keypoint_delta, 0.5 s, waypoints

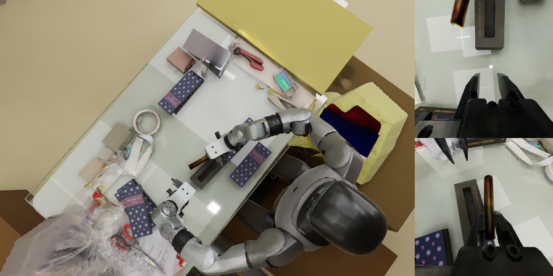R -1 1081 89, -59 73 -35, -50 1 86, 15. L -92 1090 -47, 29 91 28, 70 0 -71, 30. Camera 1131, -1 99 14, 100 1 0

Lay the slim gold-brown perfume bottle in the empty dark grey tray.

R509500499516496482512496466 L500500500497499504503499497
